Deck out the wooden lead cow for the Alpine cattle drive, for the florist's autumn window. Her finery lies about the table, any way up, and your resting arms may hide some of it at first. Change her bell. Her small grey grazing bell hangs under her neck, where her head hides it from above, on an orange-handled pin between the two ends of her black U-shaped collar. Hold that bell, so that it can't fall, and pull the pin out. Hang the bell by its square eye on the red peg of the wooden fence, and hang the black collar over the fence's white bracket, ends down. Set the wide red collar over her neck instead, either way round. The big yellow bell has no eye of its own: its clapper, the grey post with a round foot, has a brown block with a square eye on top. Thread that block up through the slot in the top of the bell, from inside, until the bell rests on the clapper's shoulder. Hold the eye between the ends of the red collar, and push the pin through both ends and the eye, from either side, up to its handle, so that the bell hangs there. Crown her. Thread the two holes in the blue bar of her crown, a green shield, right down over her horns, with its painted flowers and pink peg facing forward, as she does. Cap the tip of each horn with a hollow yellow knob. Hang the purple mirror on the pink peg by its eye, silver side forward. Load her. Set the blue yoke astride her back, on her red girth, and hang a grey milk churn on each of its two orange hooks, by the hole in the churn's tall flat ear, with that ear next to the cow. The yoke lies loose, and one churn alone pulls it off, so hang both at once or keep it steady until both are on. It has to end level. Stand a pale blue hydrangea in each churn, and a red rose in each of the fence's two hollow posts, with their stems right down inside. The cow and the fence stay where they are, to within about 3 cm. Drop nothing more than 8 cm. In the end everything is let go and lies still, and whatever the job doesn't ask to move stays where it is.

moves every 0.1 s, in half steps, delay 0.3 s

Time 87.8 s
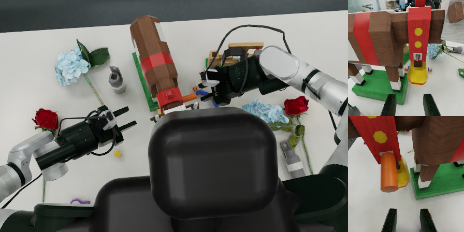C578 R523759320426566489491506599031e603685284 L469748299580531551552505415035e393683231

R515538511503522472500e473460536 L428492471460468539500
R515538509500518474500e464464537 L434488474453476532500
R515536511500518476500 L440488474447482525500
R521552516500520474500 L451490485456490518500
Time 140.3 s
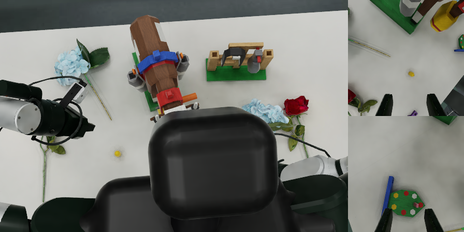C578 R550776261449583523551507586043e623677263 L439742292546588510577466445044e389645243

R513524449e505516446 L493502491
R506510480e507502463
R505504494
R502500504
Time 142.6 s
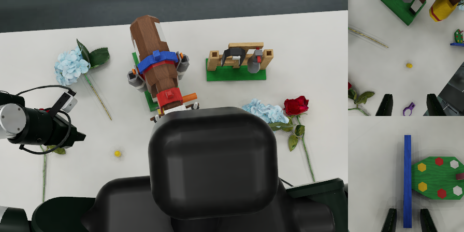C578 R550797244456586526560506580031e619696245 L434743287548587507576462447044e389644240

R500500500500500500491
R500500502500500500491
R500500502500500500491
hold
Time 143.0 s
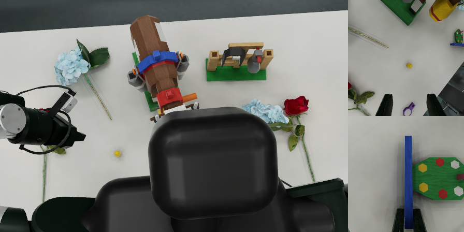C578 R550797244456586526560506580010e619696245 L434743287548587507576462447044e389644240

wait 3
R500492500 L514478517516506499486
R500484500 L531456535534512501486
R500460522 L547430559552518501492
R500440542 L558414570560520500500
R497422574506496499491 L562408574560520500500
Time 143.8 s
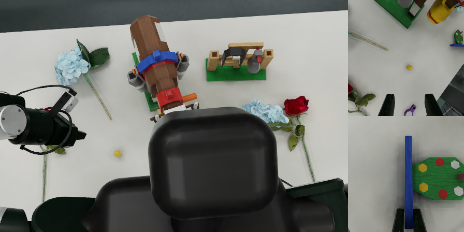C578 R550796245456586526560506580010e619695246 L435741288548587512575466442035e389642238

R498416590508494499491 L562408572556520501500
R499414600514494499491 L562406572550518501500
R501414600516492497491e519432532 L564404572546518500500
R501414600520490496491 L566404572542516500500
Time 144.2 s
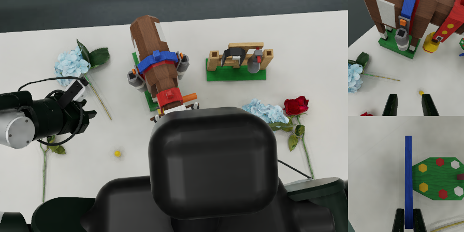C578 R550783255457586527559504581010e623687252 L447724302551577539566494425031e389637235

R498412604525490494491 L566406572540514500500
R499414602529486493491 L566404572534514499500
R499412602531484493491 L566404570528512501500
R497412602535482491491 L563402574522506500500
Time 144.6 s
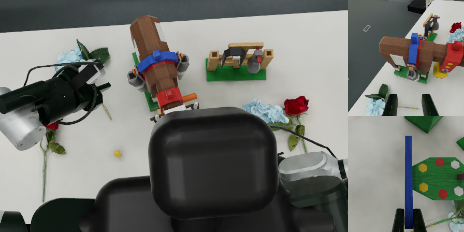C578 R550766275457583535553492584010e626673260 L459705316556562555558518420031e390637238

R493412602539480492491 L564404572518506500500
R489414597543478490491e504466500 L546430550512504499500e514524547
R485414595547476488491e502474498 L527456531e509520529
R477412592551474489491 L509484513
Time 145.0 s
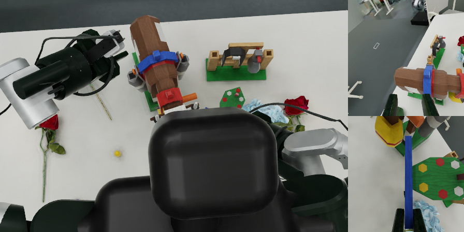C578 R550749296457576548542469586010e627661264 L472687330560553561552532421031e391640247

R471410596555472487491 L503492506
R461412593560470485491 L500496502
R452412590564468484491 L500496502
R438416583566466484491 L500496502
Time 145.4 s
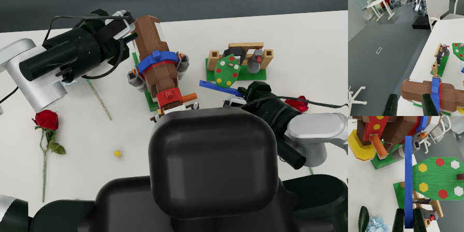C578 R546731316453560564522438575010e627656266 L477680335560550562552534421031e393643253

R433416578568466484491 L500496504
R423420571568464482491 L500496502
R418424567568464482491 L502496502
R408426560568466484491e462558537
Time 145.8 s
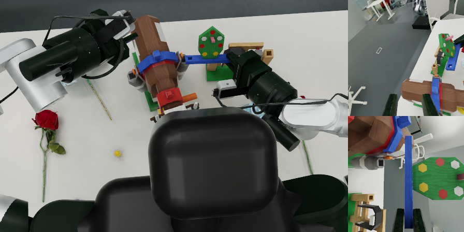C578 R536713334442533574499408540010e624659270 L477680335560550562552534421031e393643253

R403430555568466484491e452566538
R401436549564468486491
R410444544556474485491
R441464527535484491491
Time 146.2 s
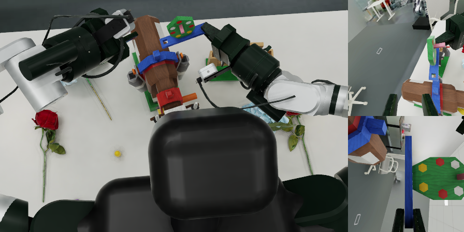C578 R518697347425506566482402489010e617667278 L477680335561550562552534422031e393643253

R466480515520490496491
R473488512514492495491
R481492506510496497491
R492496501
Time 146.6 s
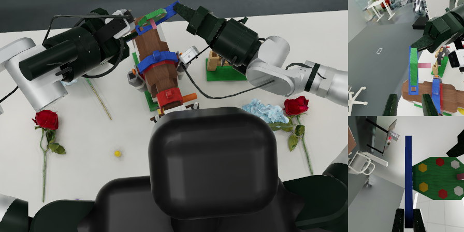C578 R503688353415493552479413454010e607674286 L477680335561550562552535422031e393643253

hold
hold
hold
L507506509
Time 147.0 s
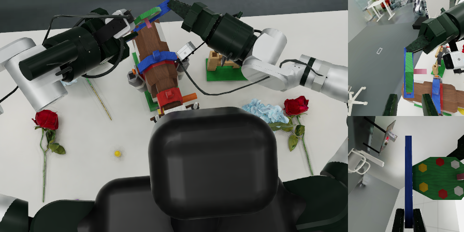C578 R500686355414491550479417449010e604673288 L477680335561550562552535422031e393643253

L514512517502502500500
L524520524
L529526529
L528524523
L522520518
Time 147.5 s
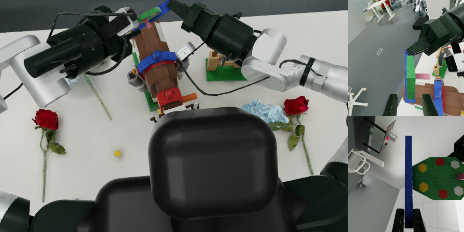C578 R499686355414491550479417449010e604674288 L479681338561549562551536422031e394645256

L511512511
L505508507
L502504502
L500502500
